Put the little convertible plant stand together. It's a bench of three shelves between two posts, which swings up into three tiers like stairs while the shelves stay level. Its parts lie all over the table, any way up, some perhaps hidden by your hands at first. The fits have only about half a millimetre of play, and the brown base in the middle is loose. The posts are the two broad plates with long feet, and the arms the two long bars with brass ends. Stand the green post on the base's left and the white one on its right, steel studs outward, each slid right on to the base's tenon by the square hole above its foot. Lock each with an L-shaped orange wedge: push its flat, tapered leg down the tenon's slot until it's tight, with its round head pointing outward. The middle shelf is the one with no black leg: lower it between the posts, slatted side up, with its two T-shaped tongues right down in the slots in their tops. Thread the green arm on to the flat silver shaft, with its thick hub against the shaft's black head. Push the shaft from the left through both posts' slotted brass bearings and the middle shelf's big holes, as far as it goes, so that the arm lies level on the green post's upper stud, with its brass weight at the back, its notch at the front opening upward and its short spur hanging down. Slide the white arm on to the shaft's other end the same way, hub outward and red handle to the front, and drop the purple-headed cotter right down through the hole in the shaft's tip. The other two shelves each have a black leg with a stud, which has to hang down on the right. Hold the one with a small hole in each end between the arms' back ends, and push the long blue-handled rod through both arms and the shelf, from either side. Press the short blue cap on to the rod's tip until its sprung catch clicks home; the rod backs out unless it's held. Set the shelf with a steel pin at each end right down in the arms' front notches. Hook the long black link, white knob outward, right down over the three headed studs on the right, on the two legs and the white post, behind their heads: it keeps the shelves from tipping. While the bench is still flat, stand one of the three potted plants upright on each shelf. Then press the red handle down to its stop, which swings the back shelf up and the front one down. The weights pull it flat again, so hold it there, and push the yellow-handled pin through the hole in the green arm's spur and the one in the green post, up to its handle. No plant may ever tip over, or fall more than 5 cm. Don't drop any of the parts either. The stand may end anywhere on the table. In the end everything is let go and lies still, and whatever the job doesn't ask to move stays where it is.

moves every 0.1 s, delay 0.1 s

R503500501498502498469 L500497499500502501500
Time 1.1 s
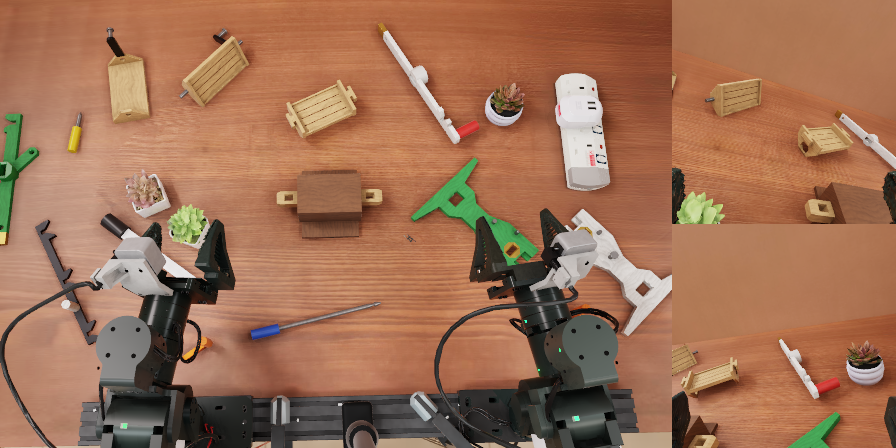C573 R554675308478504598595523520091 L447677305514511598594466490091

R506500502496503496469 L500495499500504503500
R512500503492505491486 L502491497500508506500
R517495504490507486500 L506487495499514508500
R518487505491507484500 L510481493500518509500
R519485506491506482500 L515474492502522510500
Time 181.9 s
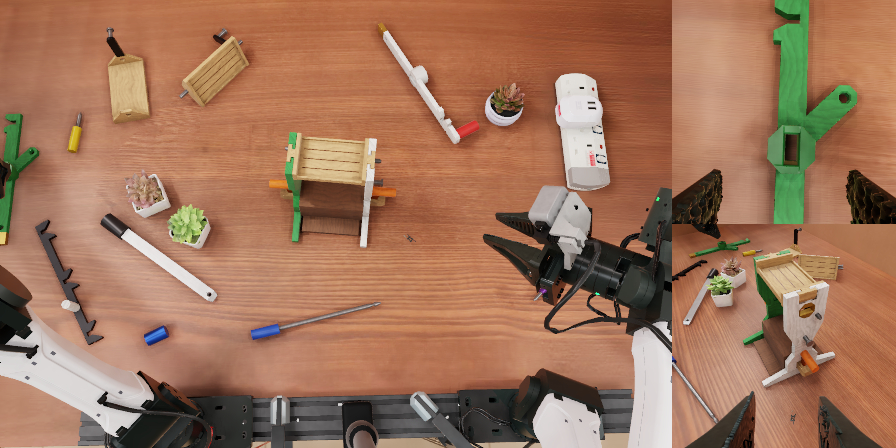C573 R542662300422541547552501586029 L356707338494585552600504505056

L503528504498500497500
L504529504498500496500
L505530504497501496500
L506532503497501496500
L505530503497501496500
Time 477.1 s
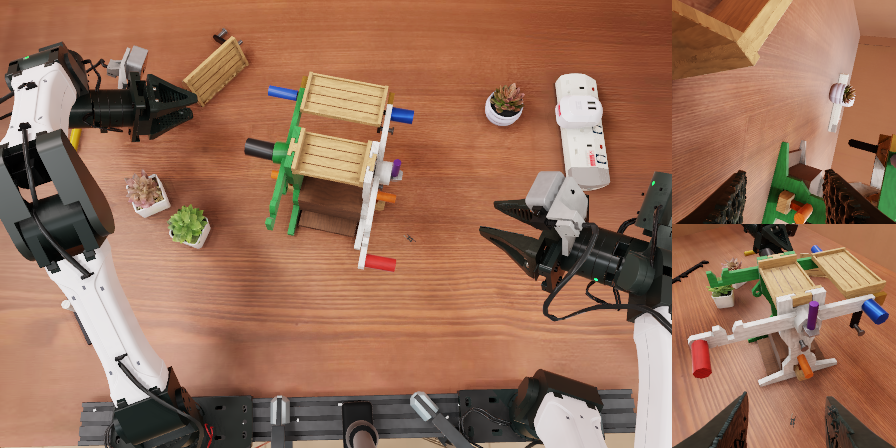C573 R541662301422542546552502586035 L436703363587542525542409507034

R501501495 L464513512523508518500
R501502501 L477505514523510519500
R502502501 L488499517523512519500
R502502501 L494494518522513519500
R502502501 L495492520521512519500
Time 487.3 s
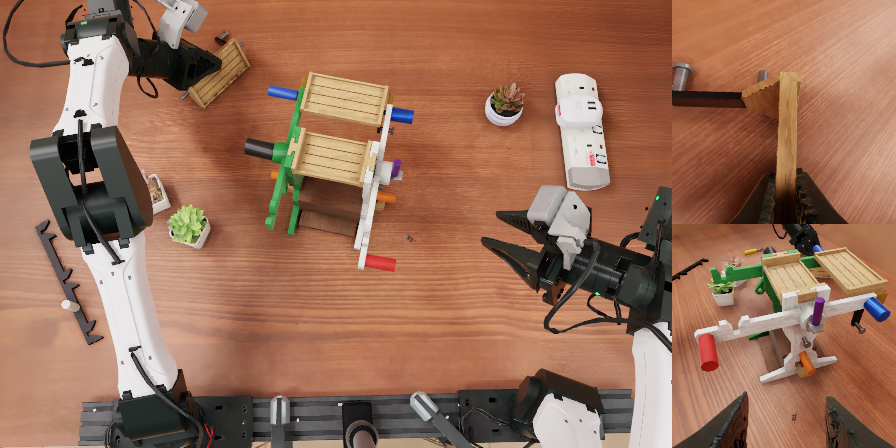C573 R542662300422541546551501586035 L445708385566568532569463438007

L499465508506500501494
L499471511508500501494
L499476509507500501494
L499476509507501501494
L499476509507501501494
L499476509507501501494
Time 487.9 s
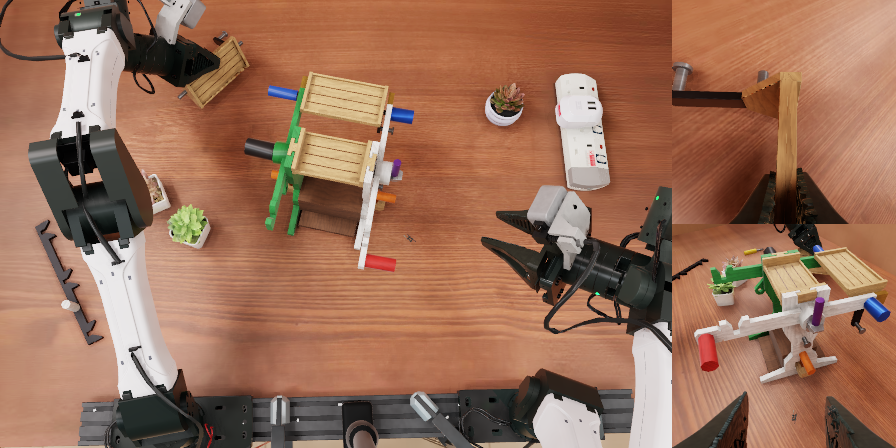C573 R542662300422541546551501586035 L445704386565568533570463438007

L500483506505501501494
L500488503503500500494
L500492501
L501493501
L501495501
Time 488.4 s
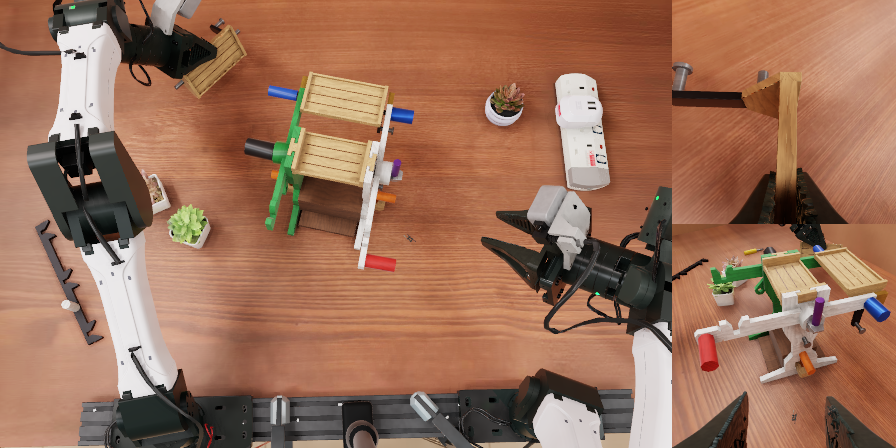C573 R542662300422541546551501586035 L445700387565568535570466437007

L501498500
hold
hold
L501502499
L501503498
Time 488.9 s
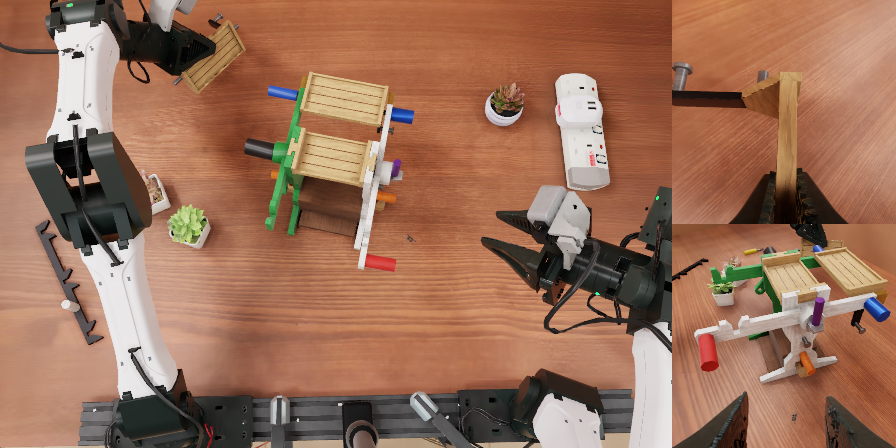C573 R542662300422541546551501586035 L445699387564567537570468436007

L501504498
L501504498
L501504498
L501502499
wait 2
R500498501501500499540 L500500500
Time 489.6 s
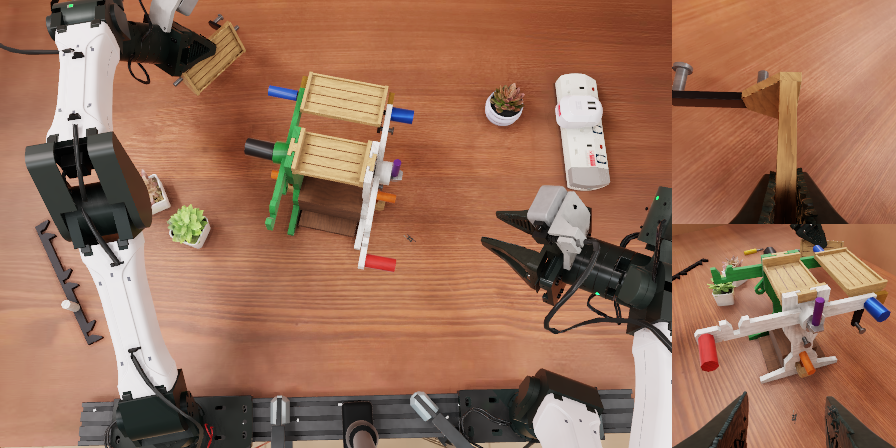C573 R542662300422541546551501586046 L445699387565567536570467437007

R499495502502499498540
R496490501503496496526 L501490499
R494486501504494494509 L502480500
R490487499505490492500 L509469495499500499494
R488490499506488491500 L516463490499500497494
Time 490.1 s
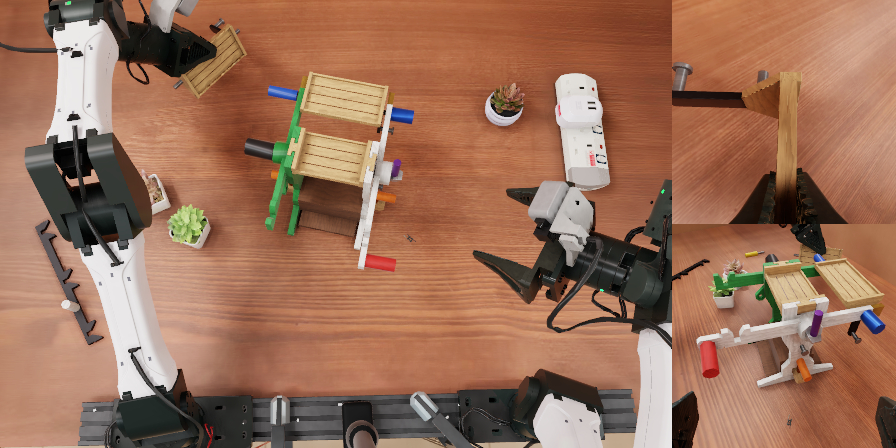C573 R540656300421543544546495589083 L446695385566568533569463438007

R488493500506488490500 L520464485497500496494
R488494500507488490500 L523462481496500495494
R489495500507487489500 L524466478495500495494
R489495499506487489500 L525472477493500495494
R489495500507487489500 L525475476492500495494
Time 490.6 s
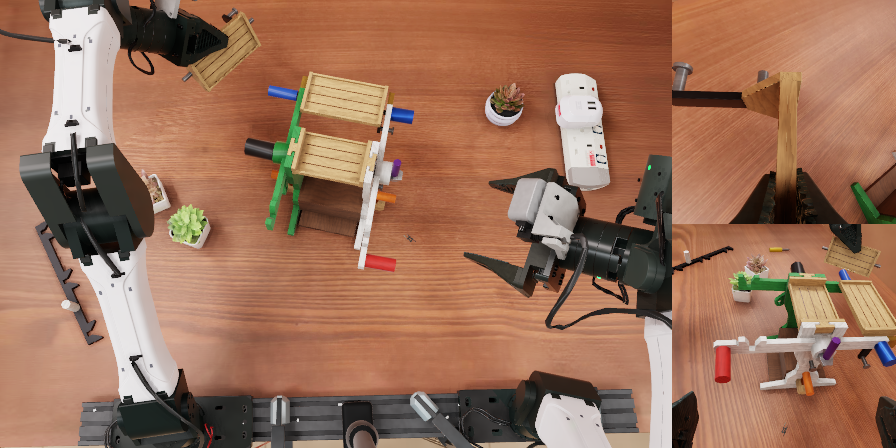C573 R535651299419548535531484594083 L455681378569566530566458438007

R488495500508487489500 L525475476492499495494
R488496500508487489500 L524474476493499495494
R489496500507487489500 L524472476493499495494
R489497500507487489500 L525472476492499495494
R489497501507487489500 L524474476492499495494
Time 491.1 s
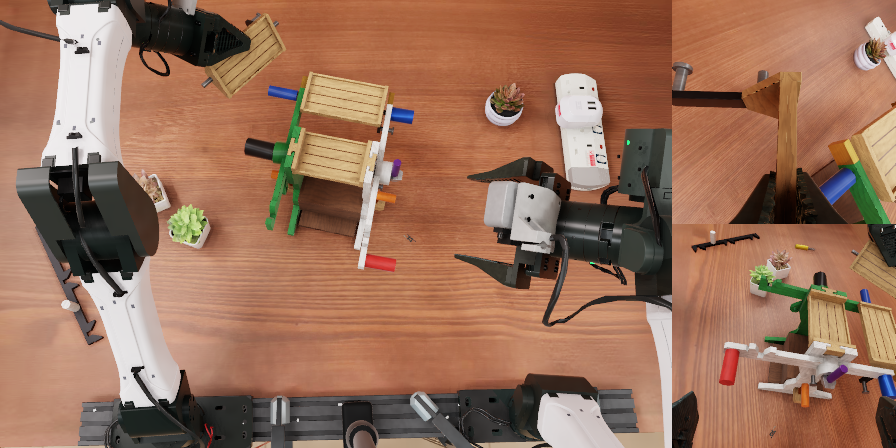C573 R529647299420554526512472595083 L466670368573564524563450441007

R489497500507487489500 L525475476491499495494
R489496501507487489500 L524475476491499495494
R489496501507487489500 L524475477492499496494
R489497501507487489500 L524474477492499496494
R489498501507487488500 L524473476492498495494
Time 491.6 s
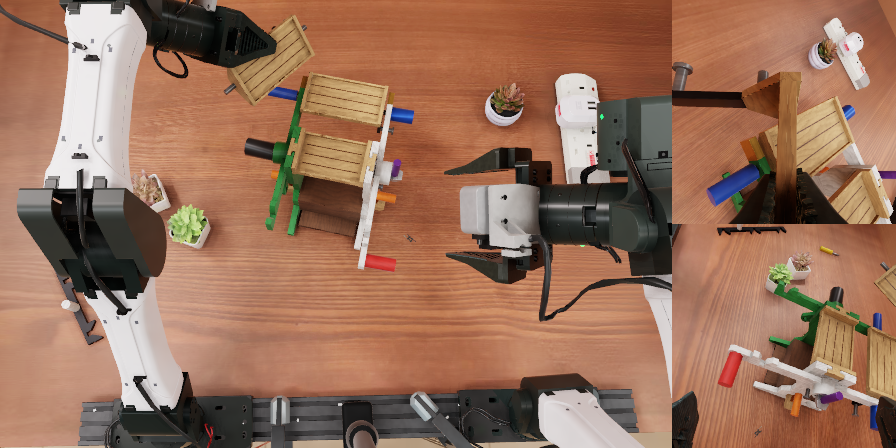C573 R524643298423561517492464593083 L477658358577562518560441446007

R489498501507488488500 L524473477492498495494
R489498501507488488500 L521478471491499495494
R489498501507487488500 L519484466490499496494
R490498502507487489500 L517489465489499496494
R489499503507487489500 L515494463489500497494
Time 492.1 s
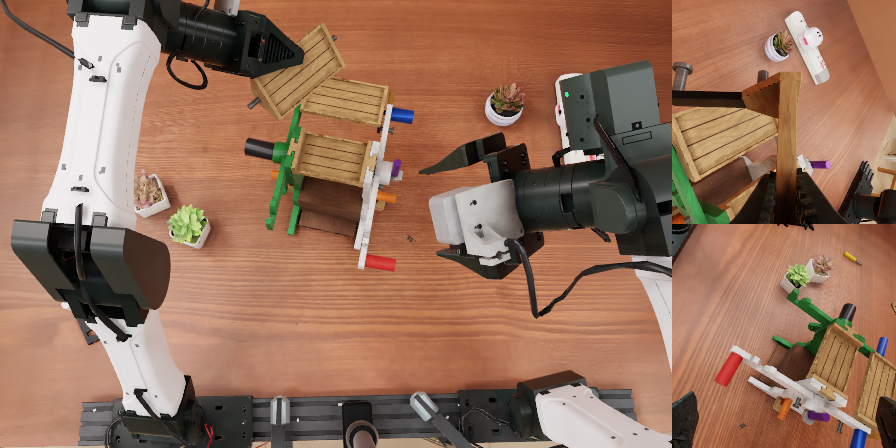C573 R519639297428569510473458587083 L486648346580559512556433451007

R488500502507487489500 L514497462489500497494
R487500502507487489500 L513500461489500497494
R488504503506490490500 L512501461489500497494
R488508504505492491500 L512501460488500497494
R488511503504494492500 L512501461488500497494
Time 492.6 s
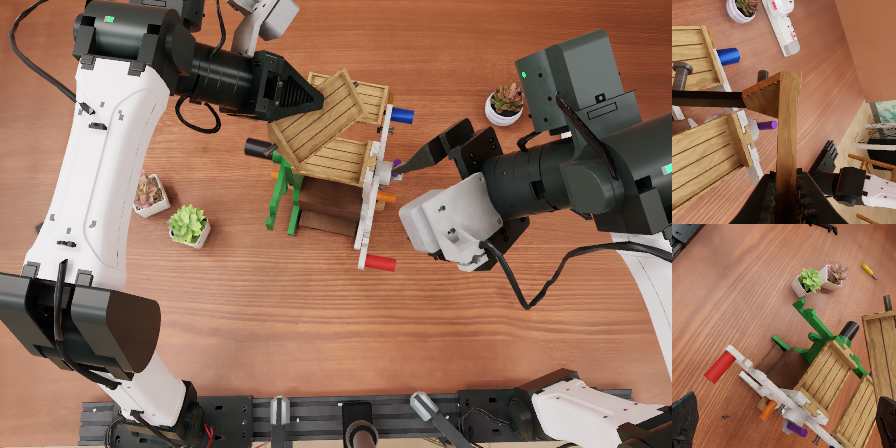C573 R513637297434575506456455578083 L492646328583556503552426459007

R493510503502496494500 L512501461488500497494
R497509503501498496500 L512502461488500498494
R500508502 L512502461488500498494
R500507502 L512502463488500498494
R499507501 L511503466489500498494
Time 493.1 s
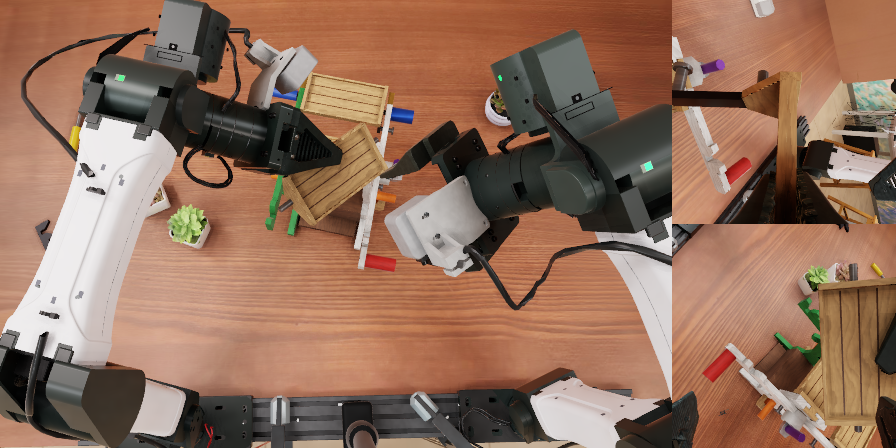C573 R512638297436577505452455576083 L498645308585553494548419467007

R499507501 L509504472489499498494
R499507502 L508505477490499499494
R499507502 L506505485491499500494
R499507501 L505506488492499500494
R499507501 L504506491493499500494
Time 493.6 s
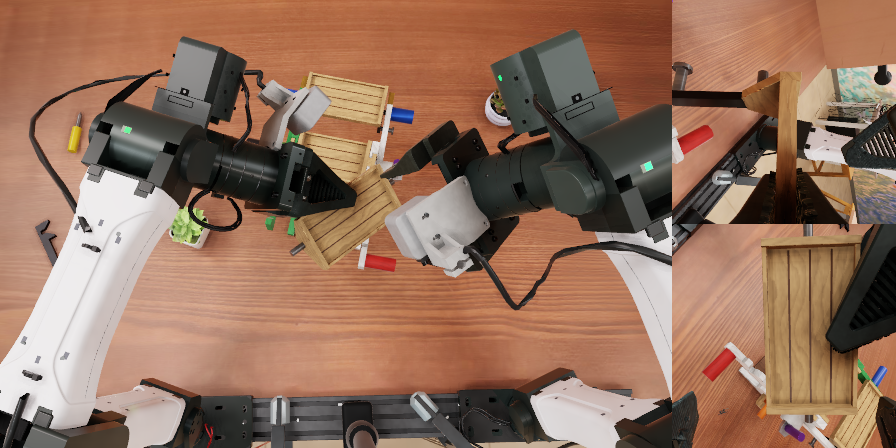C573 R512638297437577506452455575083 L500644299586551491546416472007

R499507500 L503506491493499500494
R500506500 L503506493494500500494
R500504500 L503506494495500500494
R499503500 L503507496495500501494
R499502500 L502504499497499501494
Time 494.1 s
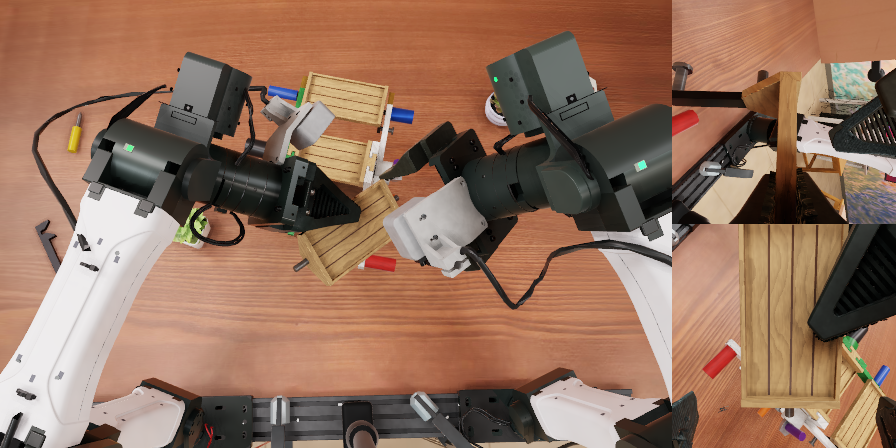C573 R512640297438578505451456575083 L501644295586549488546414476007

L501502503499499501494
L501503504
L501504505
L501504505
L501504505
L501504505
L501504505
L501504505
L501504504
L501504504
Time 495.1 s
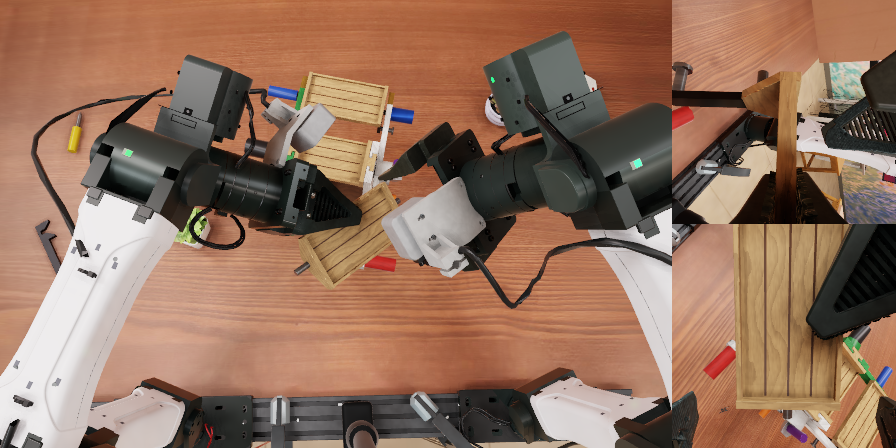C573 R512640297438578505451456575083 L501643295586549488546414476007

L500503503
L500502503
hold
hold
hold
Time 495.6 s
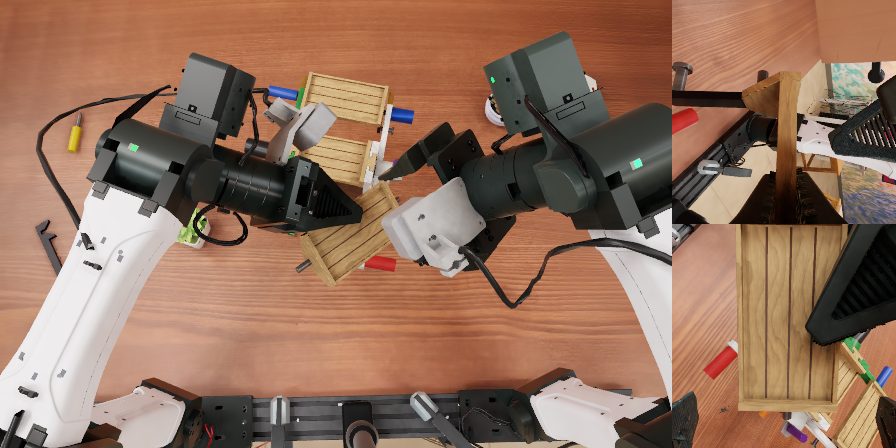C573 R512640297438578505451456575083 L502644296586550488547415477007

hold
hold
hold
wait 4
R498502501499500501500
R496504501
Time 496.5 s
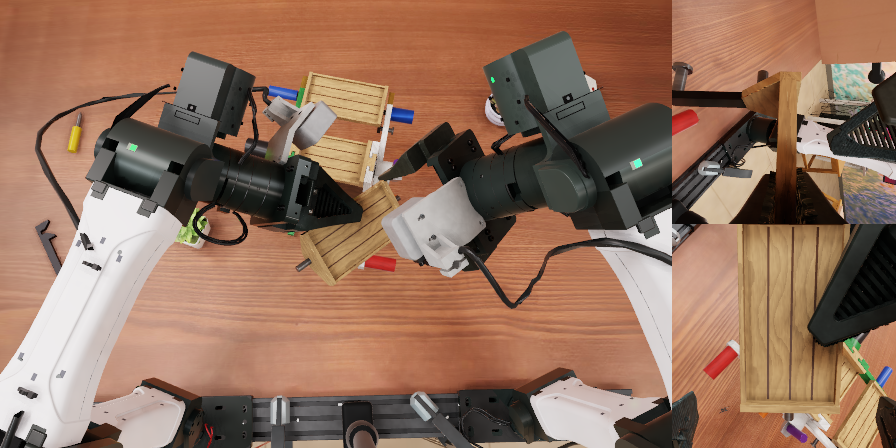C573 R512640297438578505451456575083 L502644296586550489547415477007

R495507501
R494508499
R494508499497502500500
R494507499497502500500
R497506499497502500500
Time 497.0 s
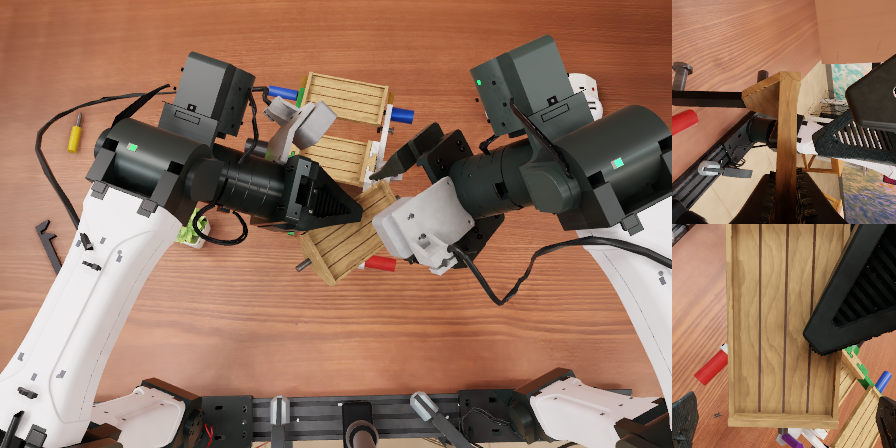C573 R509643298437577504451456575083 L502644296586550489547415477007

R498506499
R497507499
R495508499
R496507499
R497506499
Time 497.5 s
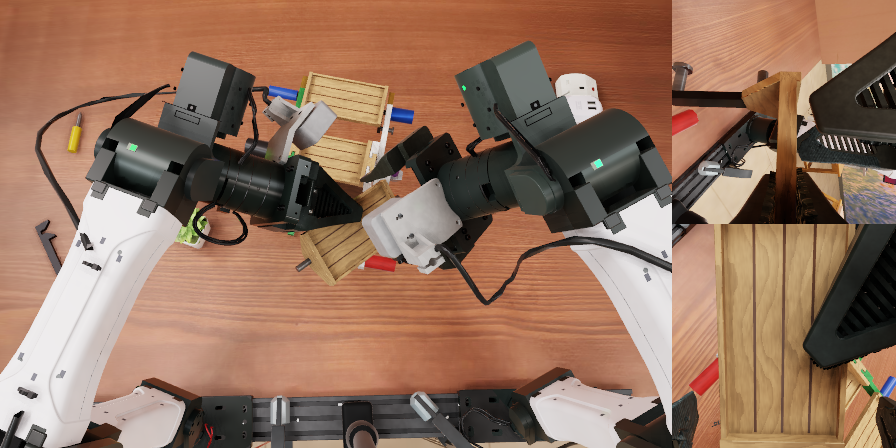C573 R507645298437577503451456575083 L502644296586550489547415477007

R497507499
R497507499
R498507498
R498506498
R497506498
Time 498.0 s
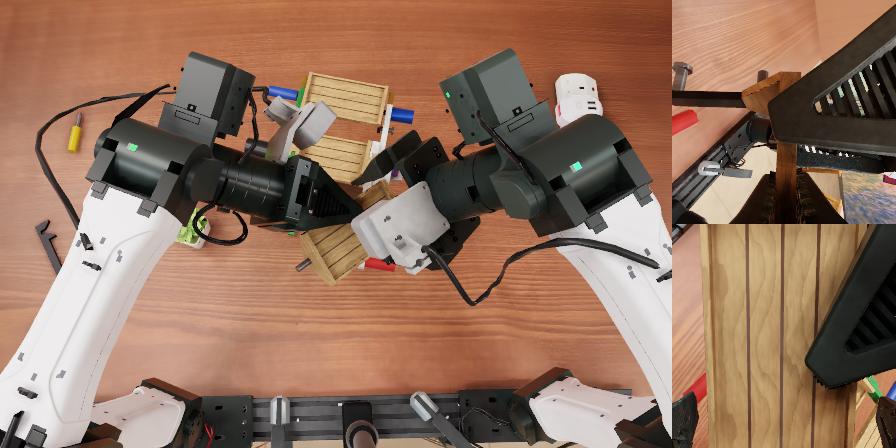C573 R505648298437578503451457576083 L502644296586550489547415477007

R499503498
R501500498
R502499499
R502499498
R502499498
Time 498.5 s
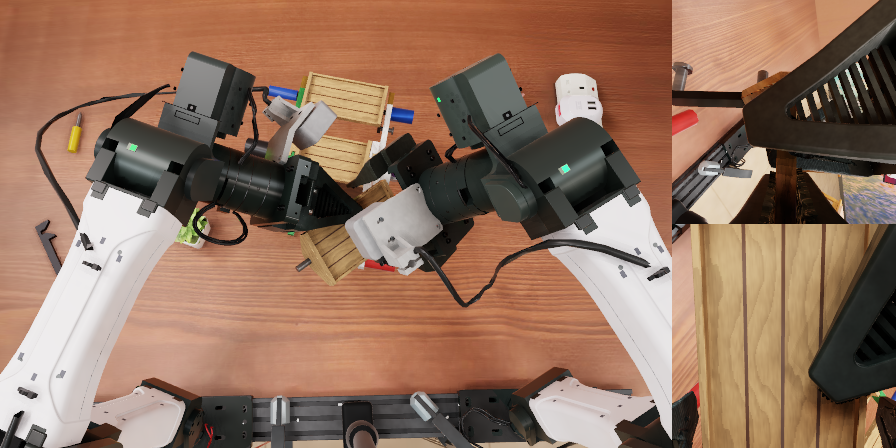C573 R504649298437578503451458576083 L502644296586550489547415477007

R502499498
R502498498
R502497498
R501497499
hold
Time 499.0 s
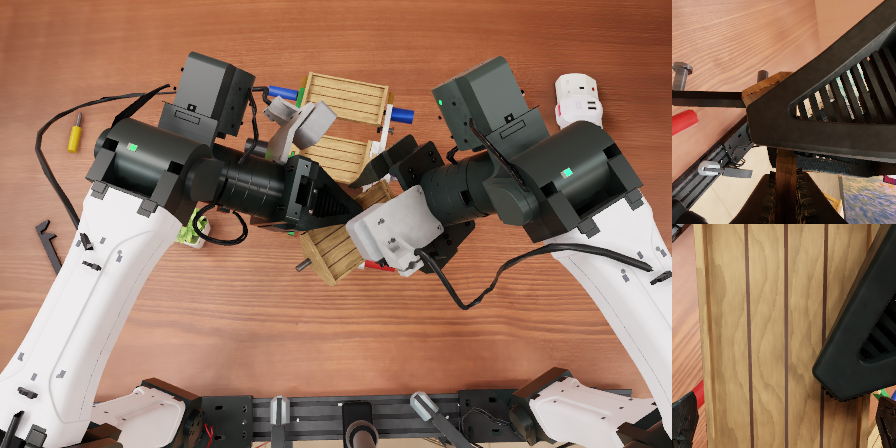C573 R504649298437578504452457576083 L502644296586550489547415477007

hold
hold
R500500500500500500460
R500500500500500500460
R500500500500500500460
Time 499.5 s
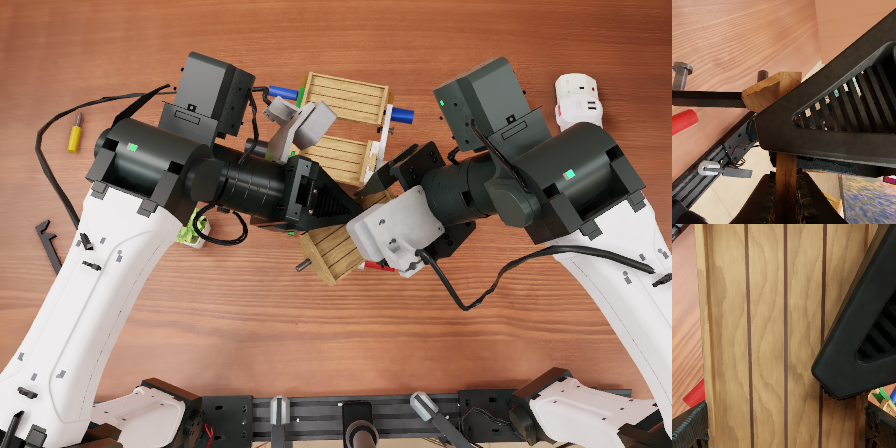C573 R504649298437578504452457576062 L502644296586550488547415477007

R500500500500500500460
R500500500500500500460
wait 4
L500500499500500500515
L500500500500500500515
L500500500500500500511
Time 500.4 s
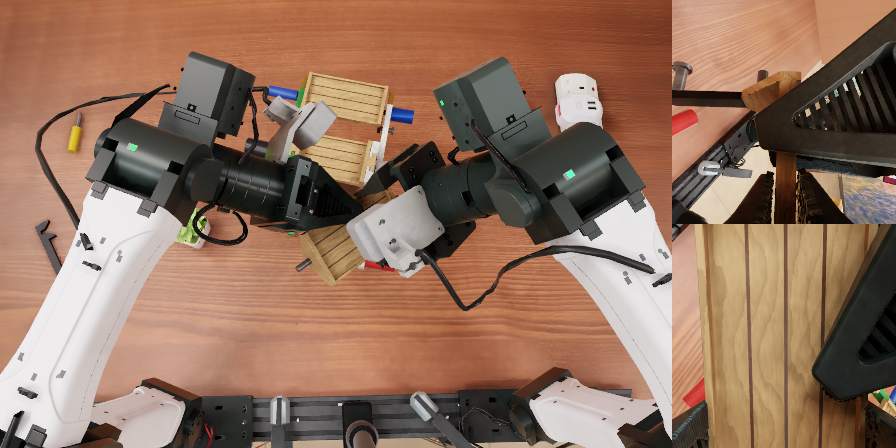C573 R505649298438578504452457576062 L502644296586550488547415477021

hold
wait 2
L499500504
L498499508501499500500
L489494509
L482491508
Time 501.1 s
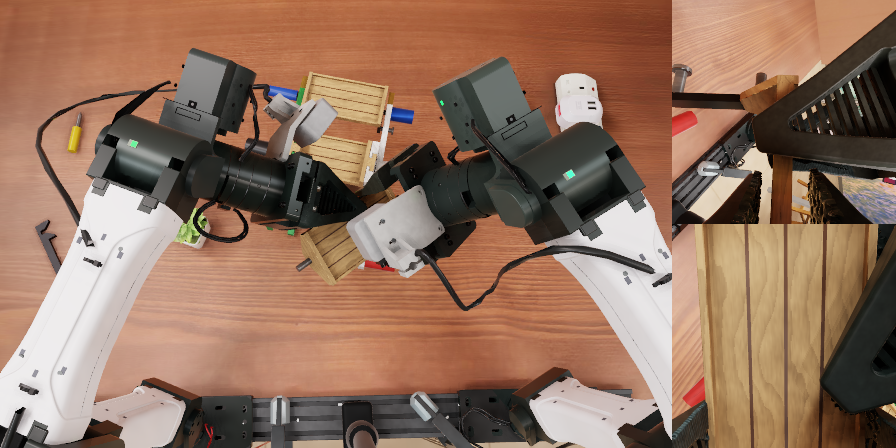C573 R505649298438578504452457576062 L501643297585551488548415479021

L482490508503500499500
L485490506505501498500
L487492504504502498500
L488493505504502498500
L490494505504502498500
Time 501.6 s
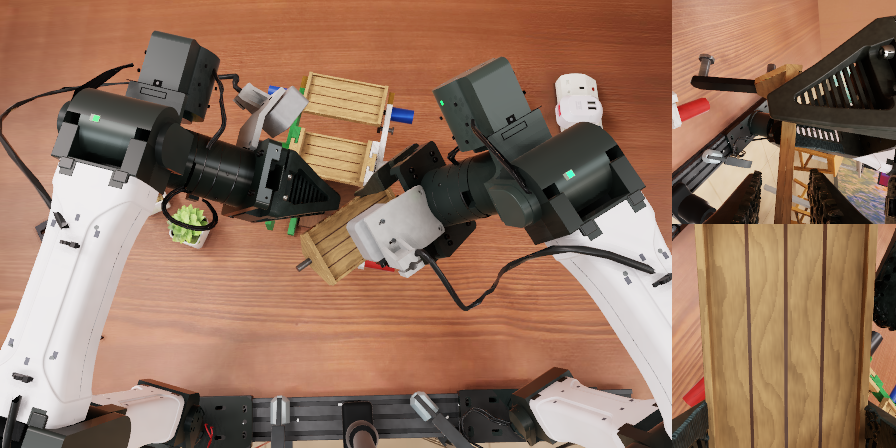C573 R505649298438578504452457576062 L494639298585551489548415480021

L491495504504501499500
L494496503504501499500
L498499500503502499500
L500501497
L501502494
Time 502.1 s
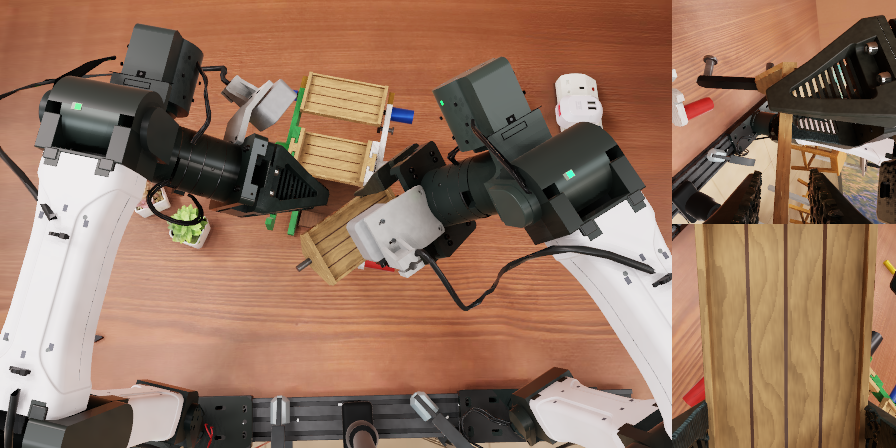C573 R505649298438578504452457576062 L492638298585551489548415477021

L501502495
L501502495
L500502495
L500502495
L500502495
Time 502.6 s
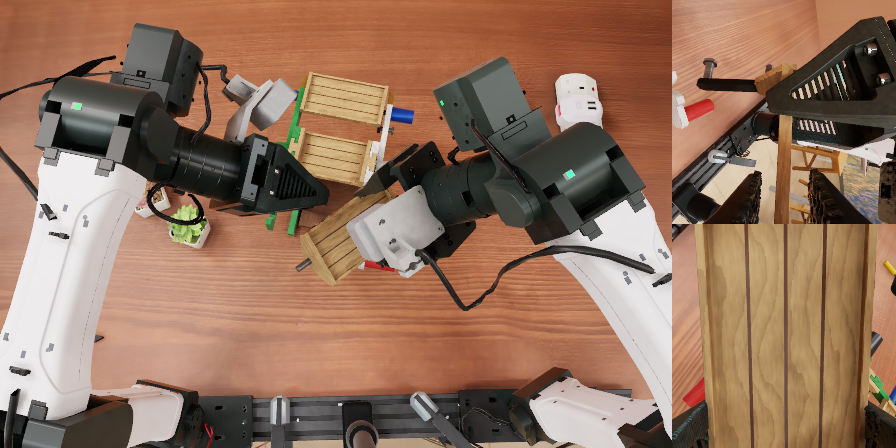C573 R505649298437578504452457576062 L492638299585551489548415477021

L500502495
L500502495
L500502497
hold
hold
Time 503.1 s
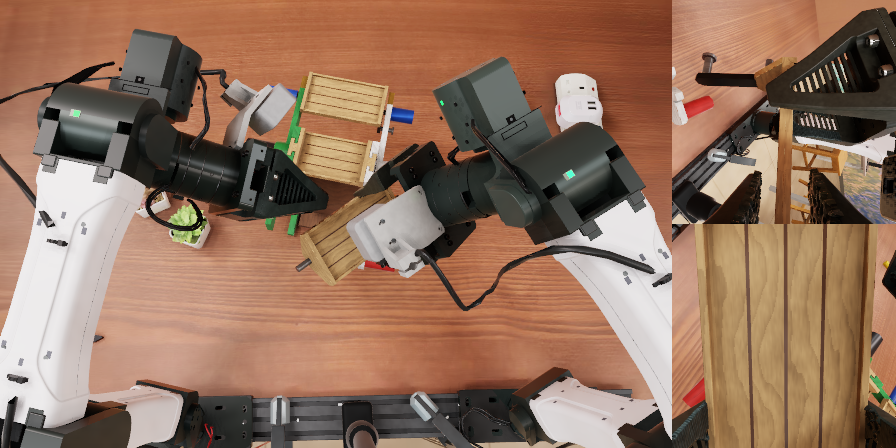C573 R505649298437578504452457576062 L492638297586551489547415477021

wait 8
L500500499
L499501497
L494502498504500500500
L490502500507499499500
L481505503514498498500
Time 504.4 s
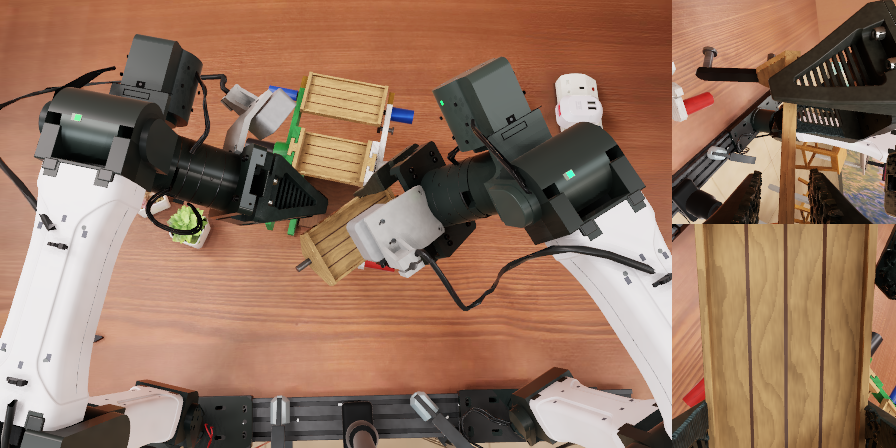C573 R505649298437578504452457576062 L491639296586550489547415475021

L474508507518497497500
L470510507522498498500
L471510506524499498500
L472511504525499499500
L472511503525499500500
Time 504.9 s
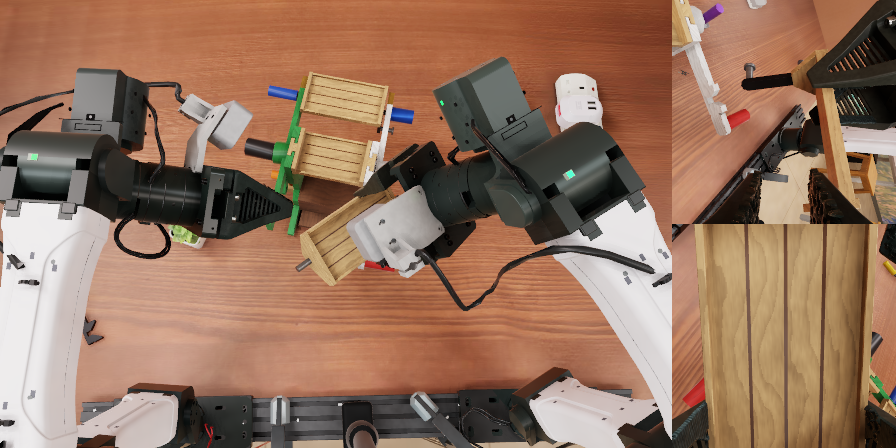C573 R505649298437578504452457576062 L480644298587548507546422457021

L473512502525499502500
L474512502525499502500
L475513500525499503500
L476514500525499504500
L477514499525499506500
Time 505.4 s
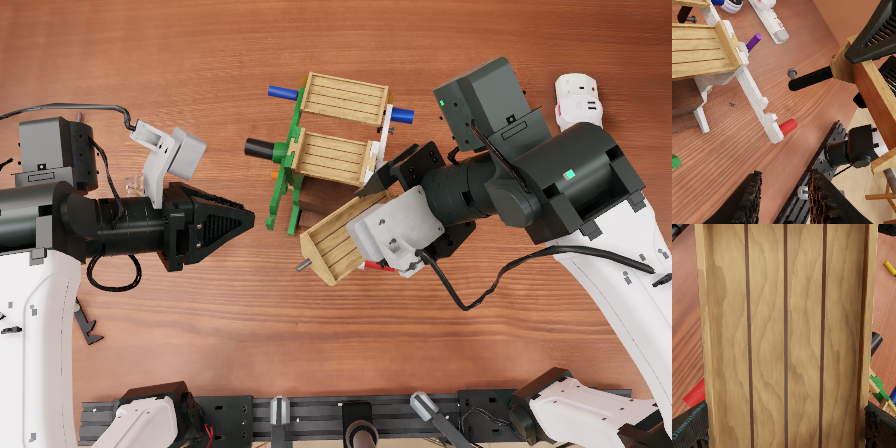C573 R505649298437578504452457576062 L469650297585546527551443436021

L477515498524498506500
L478515498524498507500
L479516498523498508500
L480516497523498509500
L480517497522498510500
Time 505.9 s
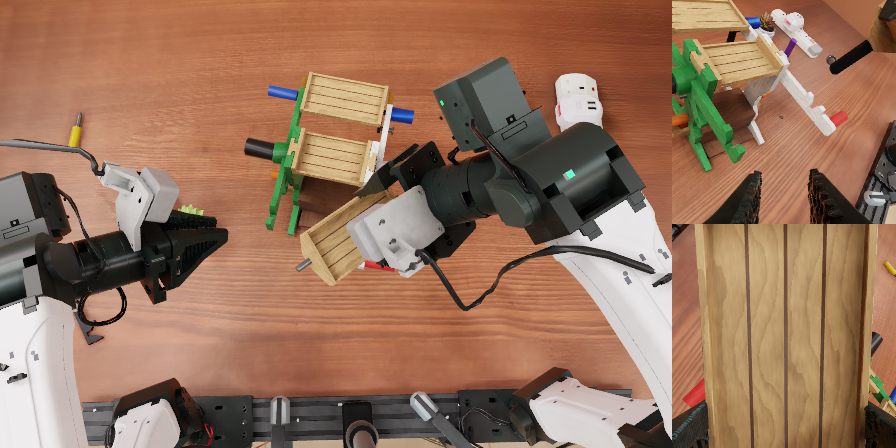C573 R505649298437578504452457576062 L461656296579544543558466426021

L481517496522498511500
L482517496522498512500
L486514497518499510500
L489511498514499509500
R502491503500501500490 L492503501510500506500
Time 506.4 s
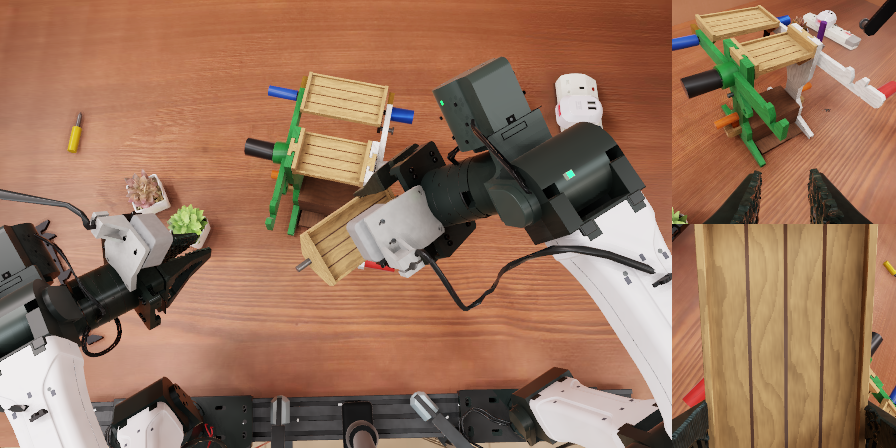C573 R505649298437578504452457576062 L455663294571542556564494423021

R504481506500502500490 L494497503507500504500
R518478509497507497490 L496495503504500502500
R530481511494511496490 L496496503
R527490512495510496490 L496496503
R521502512494511495490 L496496503
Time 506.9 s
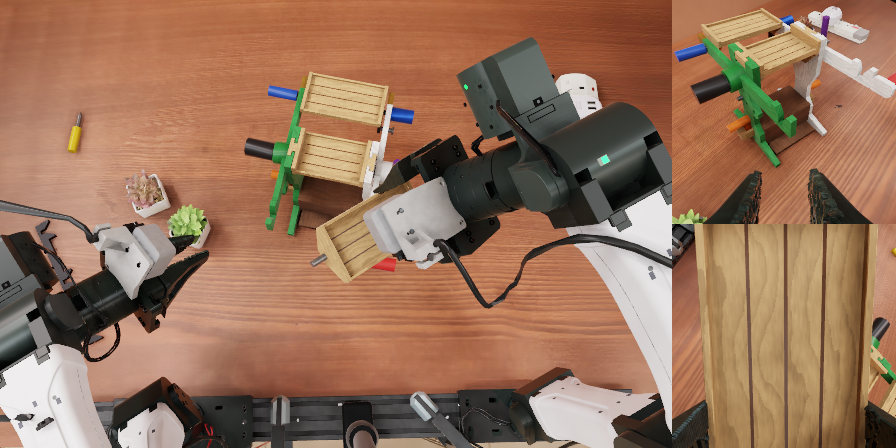C573 R512643298441581503457466583062 L455663293571541558563501422021

R519513510490513492490 L496496503
R502519509489515491490 L496496503
R484522510491515491490 L496496503
R478521509492513492490 L497496502
R474522507491515491490 L498496502
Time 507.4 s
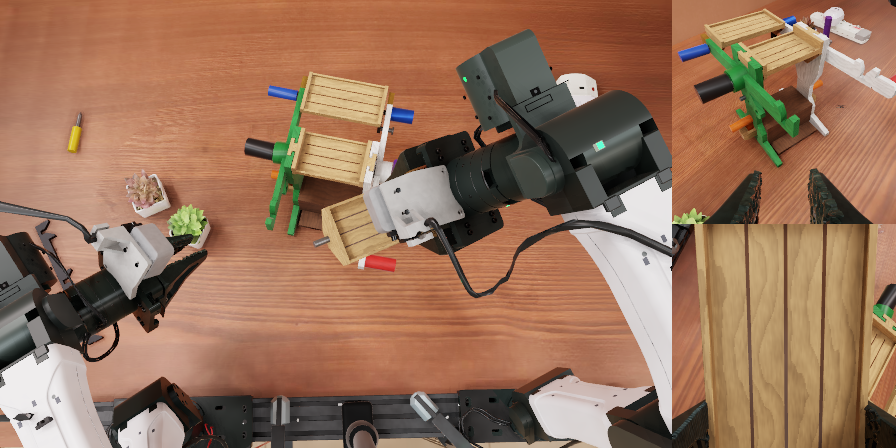C573 R510648299447584502465476591062 L454663294570541558564501423021

R470521510492516491490 L499497501
R470519511493516492490 L500498500
R469520512493517492490
R468517514494518492490
R464516514495518492490
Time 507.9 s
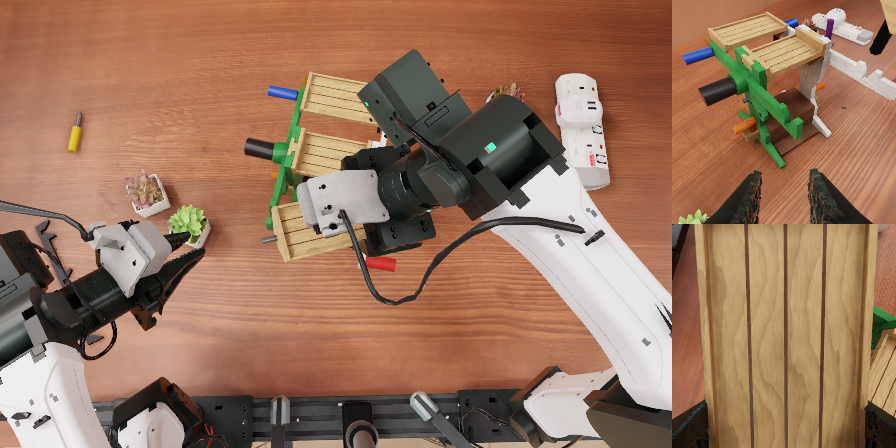C573 R496657300455589499476490597062 L454662294570541559564502423021

R475511513497514494490
R475513513497515493490
R471514514497517493490
R468516513497517492490
R487514517496521490490
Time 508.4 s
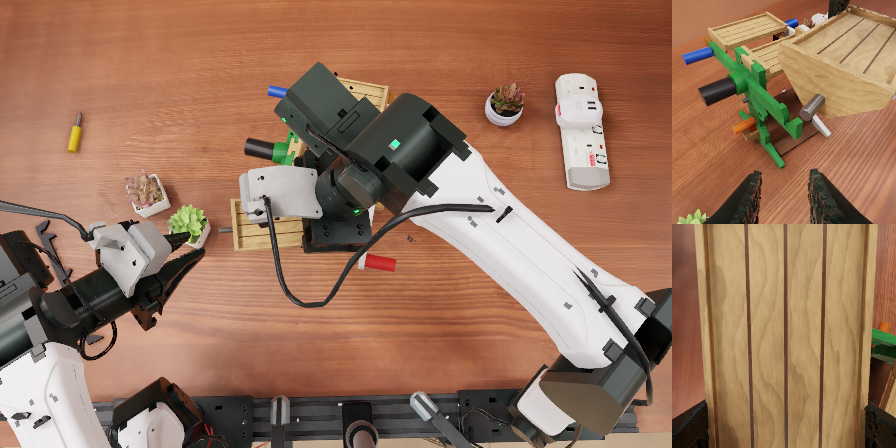C573 R483663301463593498491499600062 L454662294570541559564501423021

R507508523496524489490
R521507523499523491490
R523509520501520494490
R525512517501516494490
R523508512502512495490
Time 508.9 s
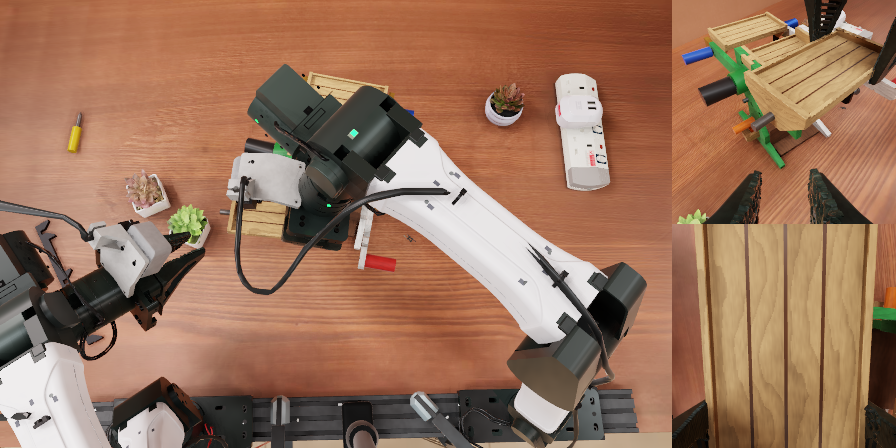C573 R487670304474597498514506599062 L454662294570541559564501423021

R516503510504508498490
R511502509505505499490
R510504508504504499490
R509505508503504498490
R509505508503503499490
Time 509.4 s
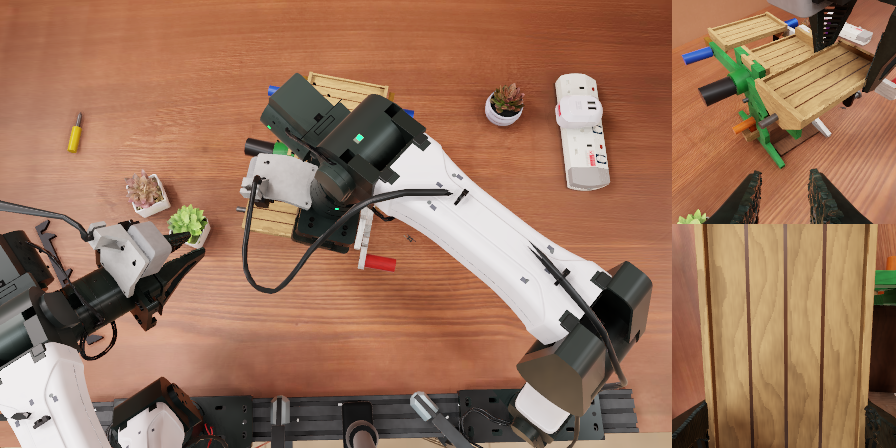C573 R489674305475597499519506598062 L454662294570541559564501423021

R509502508504503499490
R507499506504502499490
R505495504504501499490
R505494505504501500490
R506494506504501500490
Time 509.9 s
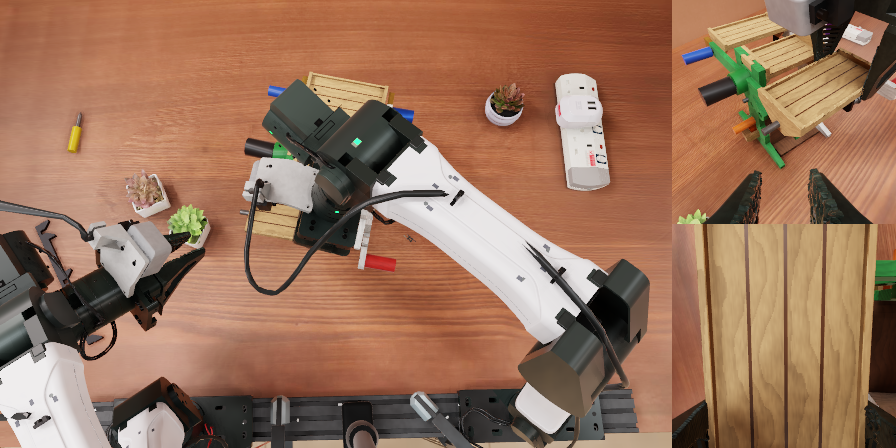C573 R490675305475597499519506598062 L454662294570541559564501423021

R506494506504502500490
R506494506504502500490
R506495506504502499490
R506495507504502499490
R505496506504501499490
R503497504
R502499502
hold
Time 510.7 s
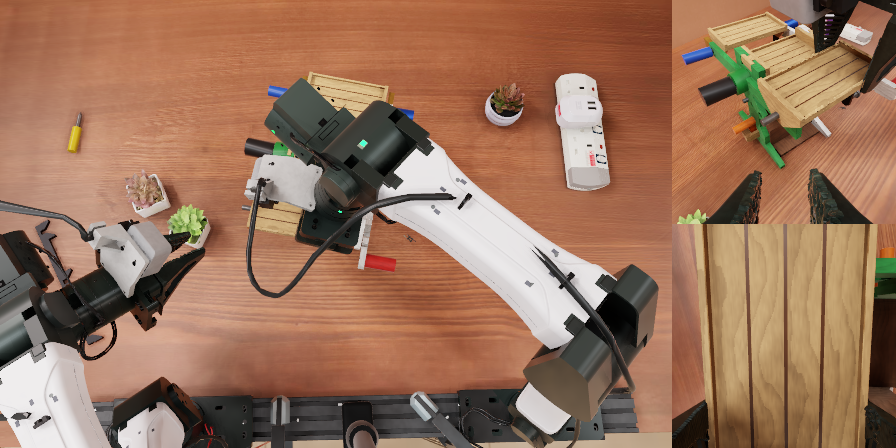C573 R491674306476597503520502598062 L454662294570541559564501423021

hold
hold
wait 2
R506500499
R518501498499501500490
R523500498
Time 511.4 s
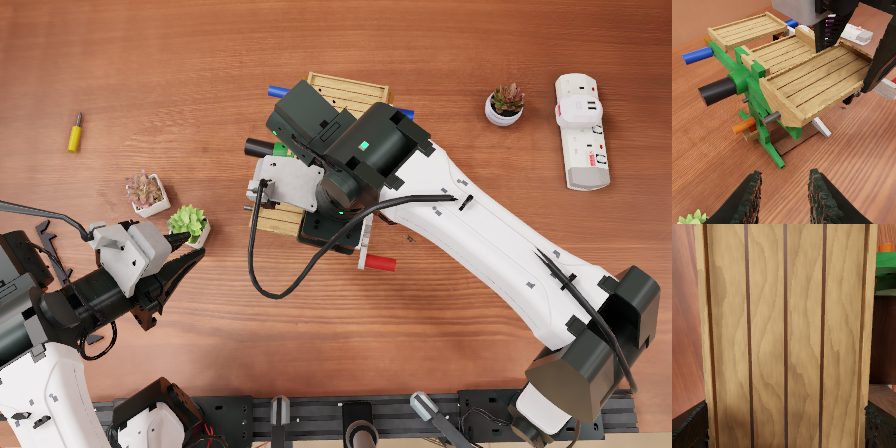C573 R493675305477597503521502598062 L454662294570541559564501423021

R516498499
R505498499
hold
R499502499
R499502499
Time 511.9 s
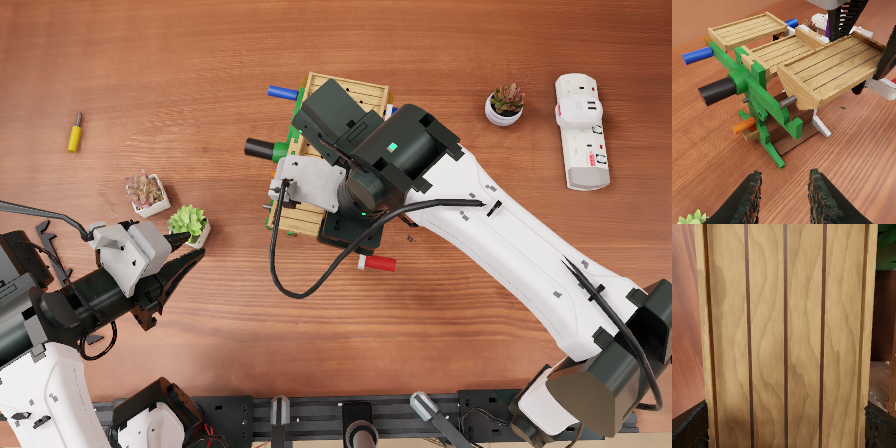C573 R497674305477597504522502597062 L454662294570541559564501423021

R499502499
hold
hold
hold
hold
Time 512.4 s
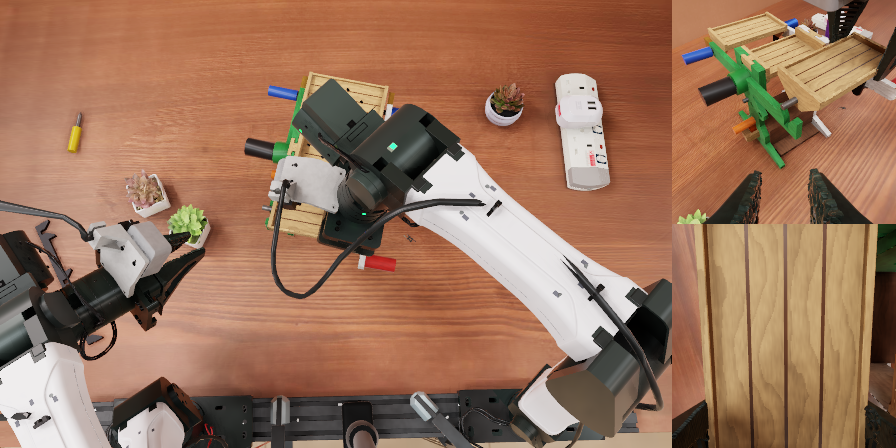C573 R497674305476597503521502598062 L454662294570541559564501423021

hold
hold
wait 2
R500503500
R499505499
R500507499
